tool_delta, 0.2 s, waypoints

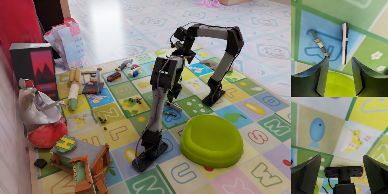R 263 708 1253, -18 96 22, 70 -3 71, 84. L 164 793 1000, -18 98 13, 67 2 74, 46. Camera 873, 0 62 79, 100 0 0

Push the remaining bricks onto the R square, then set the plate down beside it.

R512495491505506497499 L501514504498505498499
